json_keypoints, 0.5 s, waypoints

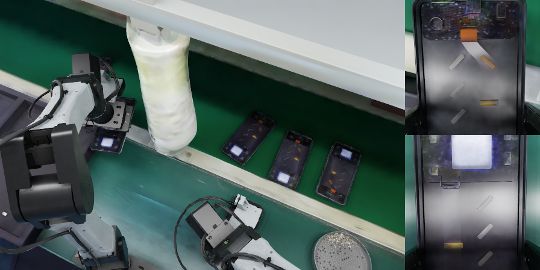R 165 7 28, 35 2 -94, 1 -100 -1, 80. L 301 410 80, 29 8 -95, 28 -96 1, 80. Camera -17 3 825, 45 21 -87, 42 -91 0
{"right": {"points": [123.1, 5.1, 140.0, 164.9, 57.1, 28.5, 165.9, -42.9, 27.0]}, "left": {"points": [266.2, 400.6, 194.5, 314.7, 362.5, 80.2, 286.4, 458.0, 79.7]}}

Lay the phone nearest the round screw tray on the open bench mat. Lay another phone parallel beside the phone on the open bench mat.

{"right": {"points": [122.2, 2.9, 129.0, 161.5, 44.8, 15.5, 163.4, -39.9, 16.5]}, "left": {"points": [195.5, 356.5, 195.0, 245.1, 328.1, 81.2, 216.2, 408.0, 80.5]}}
